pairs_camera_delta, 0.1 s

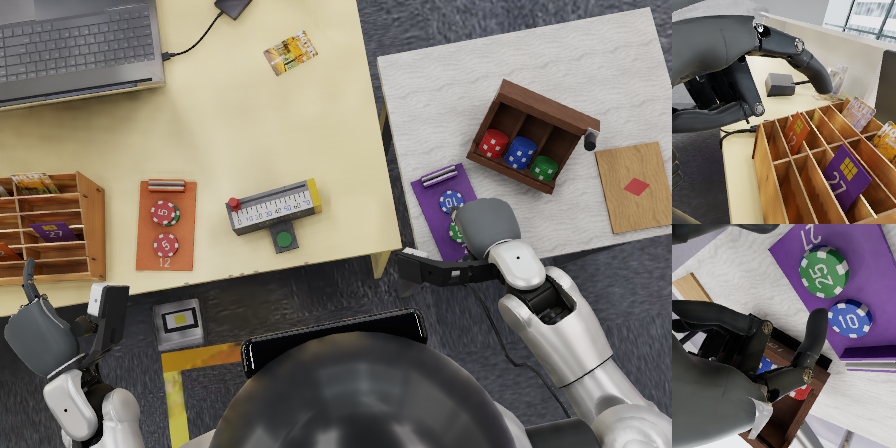R 206 26 1209, 4 16 99, -23 -96 16, 54, tips 47 98 117, 43 157 125, 16 103 60, 2 115 66, -20 114 63. L -394 88 1082, -7 -57 82, 69 56 45, 94, tips 61 -65 112, 48 -190 108, 21 -111 51, 1 -118 56, -19 -119 54. Camera 1260, 0 -16 -99

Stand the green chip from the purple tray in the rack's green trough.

R: position x=+4 y=-8 z=+3 rotation rx=+0.4 ry=+0.3 rz=+4.6 grip=+1
